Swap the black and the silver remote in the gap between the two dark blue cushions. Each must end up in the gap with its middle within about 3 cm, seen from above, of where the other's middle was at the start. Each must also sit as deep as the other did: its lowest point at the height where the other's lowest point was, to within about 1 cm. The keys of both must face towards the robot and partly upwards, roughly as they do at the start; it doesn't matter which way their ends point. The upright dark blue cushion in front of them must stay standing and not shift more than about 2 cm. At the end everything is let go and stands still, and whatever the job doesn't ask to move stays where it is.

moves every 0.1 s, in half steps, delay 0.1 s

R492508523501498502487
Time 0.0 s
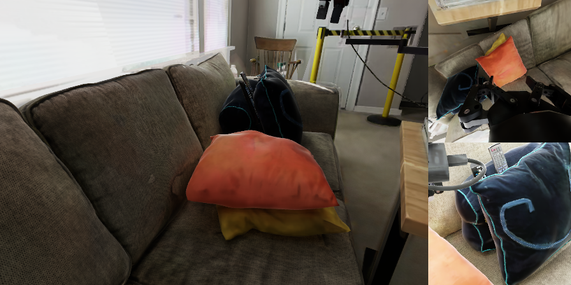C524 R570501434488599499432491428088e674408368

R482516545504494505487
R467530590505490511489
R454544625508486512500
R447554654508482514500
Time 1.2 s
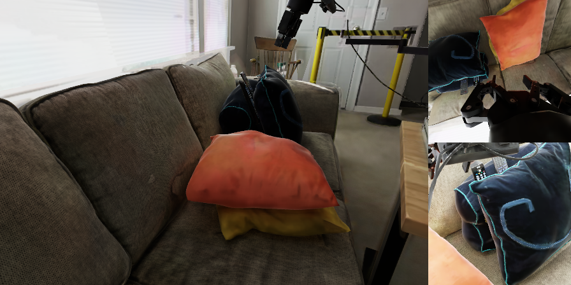C524 R554519483467594503450486414076e640404398

R420564691515478516500
R421564693515478516500
R418562692513478517500
R420560677510478518500
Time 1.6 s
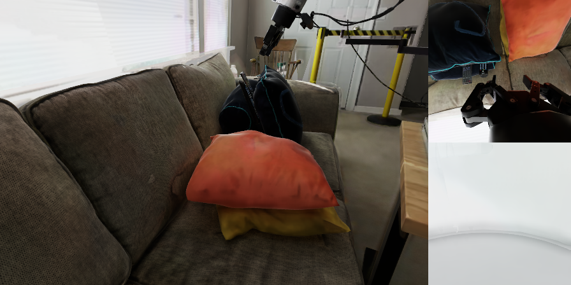C524 R545528509459591507460489409076e622413414

R421554666508478519500
R432542634505482515500
R441530608504486513500
R454514568503490511500
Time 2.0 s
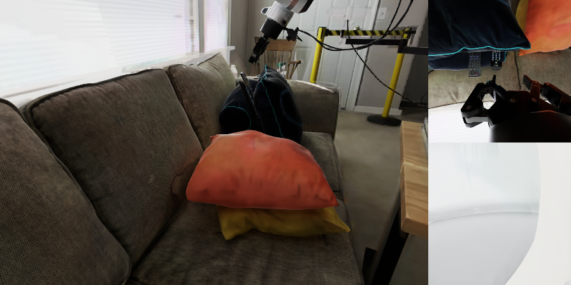C524 R536538533452588507470491405076e612429432

R464500540500492508500
R473492521500494506500
R481486512500496506500
R486488510499496504500
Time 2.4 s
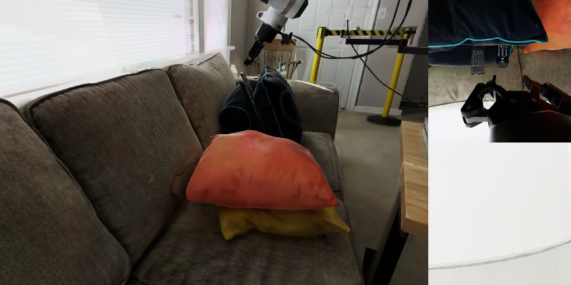C524 R533540539450587507472491404076e610435437

R490490507499496504500
R494494506
R495498506
hold
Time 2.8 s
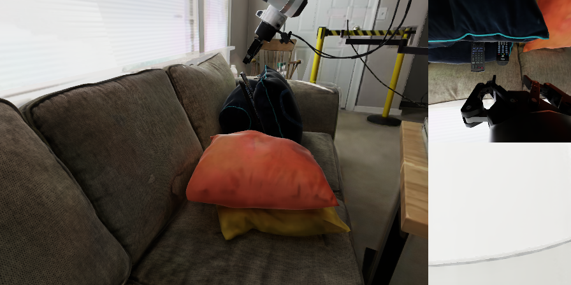C524 R531539540449586506473491404076e610436437

hold
hold
hold
hold
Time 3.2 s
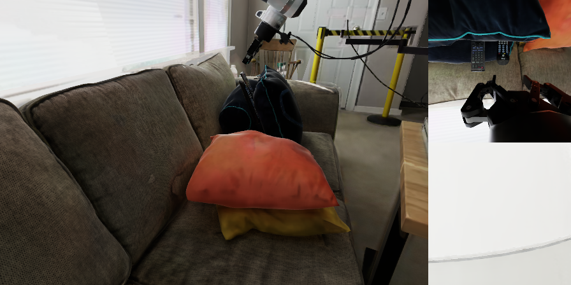C524 R531539540448585506474491404076e610437438

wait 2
R502526499500502500500
R502552499498504499500
R501592502
R498622507499506498500
R496624514504506499500
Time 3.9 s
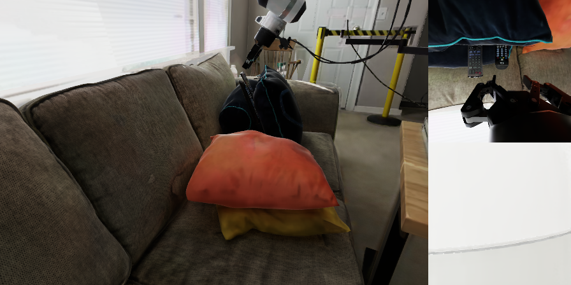C524 R531544539448586504474488404076e610438439

R491616519506506498500
R489590520506504498500
R490566522506504500500
R492536521506504500500
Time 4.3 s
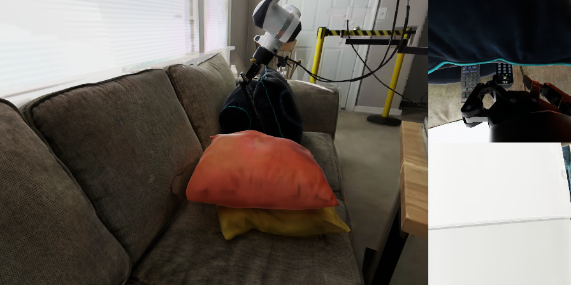C524 R531564538449586503472487405076e607448444

R494516521506504500500
R495504518506504500500
R496498516506504500500
R497500511506504500500
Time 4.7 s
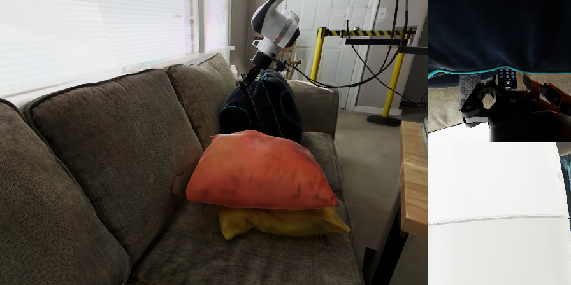C524 R530567539449586503472487405076e606452445

R499502511506502500500
R500502506
R501504504
hold
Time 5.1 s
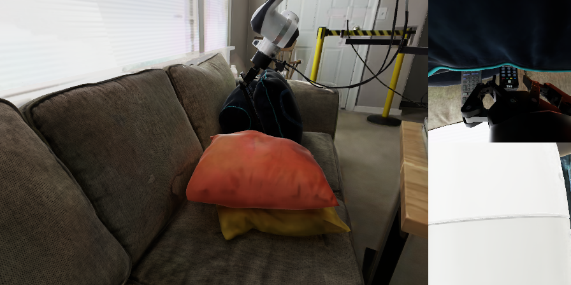C524 R529567540449586505472489405076e606452446

hold
hold
hold
hold
R501498498500500500460
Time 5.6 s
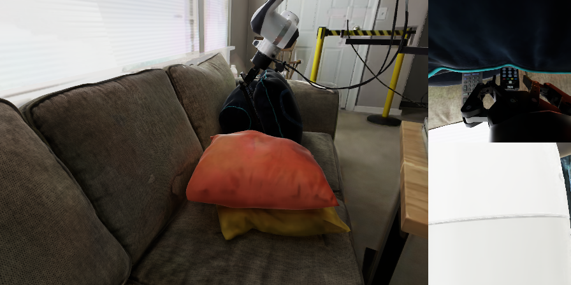C524 R530567541449586506471490405076e606452446

R501498498500500500460
R501498498500500500460
R501498498500500500460
R501498498500500500460
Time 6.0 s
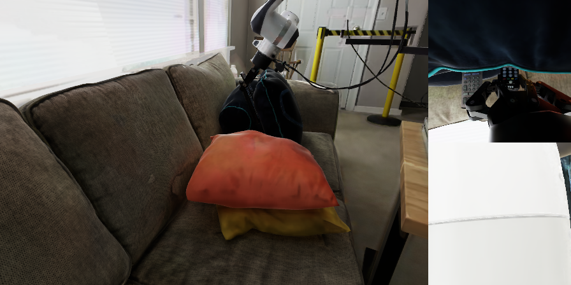C524 R530567541449586506471490405053e606452446

R501498498500500500460
R501498498500500500460
R501498498500500500460
hold
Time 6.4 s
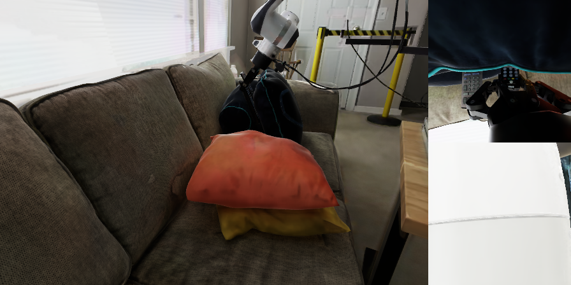C524 R529567541449586507471490405050e606452446

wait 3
R491472505
R480444510
R473422514
R465410517
R474432510
R485460505494500495490
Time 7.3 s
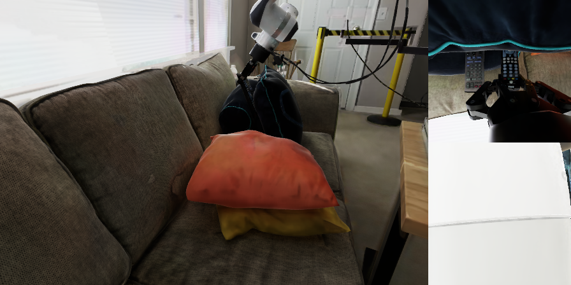C524 R526558543447585509471492405050e607449444

R496484501494500494490
R500498500494500494490
R500500500494500494490
R500500500494500494490
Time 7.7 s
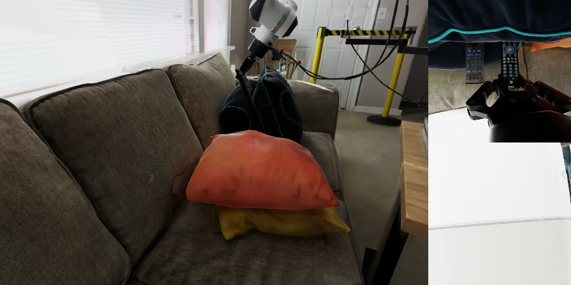C524 R525554543447584509471491405050e607448444

R499498502494500495490
R497500503
R497502505
R497506505
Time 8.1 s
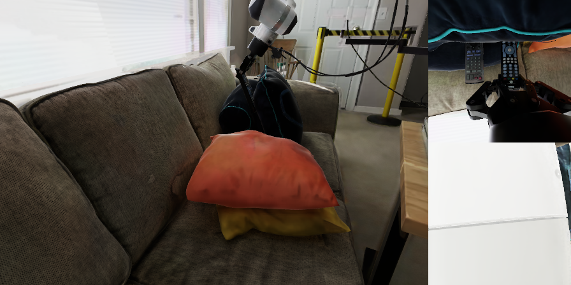C524 R525554543449586506471490405050e606448443

R499506504
R499504502
hold
hold
